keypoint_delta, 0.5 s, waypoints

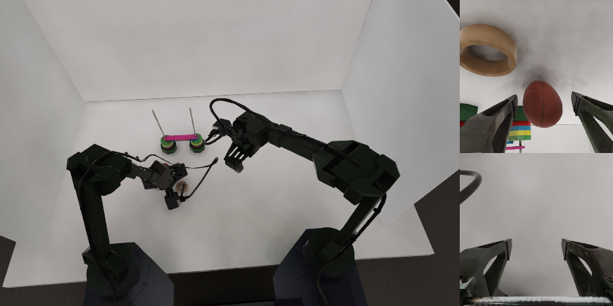R 36 796 443, 0 100 0, 60 0 80, 66. L -252 935 476, -23 82 53, -93 -1 -38, 67. Camera 960, -1 86 52, 100 1 0

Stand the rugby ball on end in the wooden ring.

R500500500497500496503500504 L501499502506501503497500499
